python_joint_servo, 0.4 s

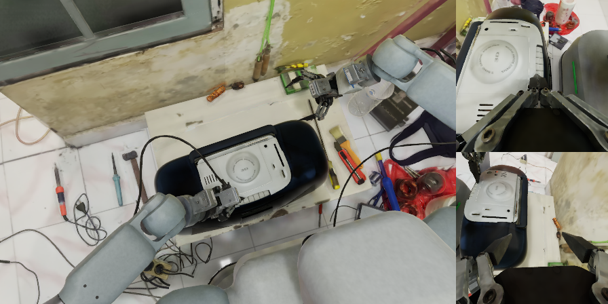R joints 1 21 -39 103 34 -11 -61, 446 -142 275, 11 68 -72, 97 7 21, 101. L joints 17 -8 45 -137 -42 28 31, 228 68 202, 3 -67 -74, -100 -9 4, 0. Camera 133 140 1192, 24 -7 -97, -27 -96 0
right.servo_j([0.022, 0.371, -0.681, 1.793, 0.589, -0.193, -1.062])
right.gripper.move(0.101)
left.servo_j([0.299, -0.137, 0.781, -2.386, -0.728, 0.496, 0.547])
left.gripper.move(0.000)

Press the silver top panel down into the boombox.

left.servo_j([0.304, -0.127, 0.784, -2.398, -0.726, 0.491, 0.537])
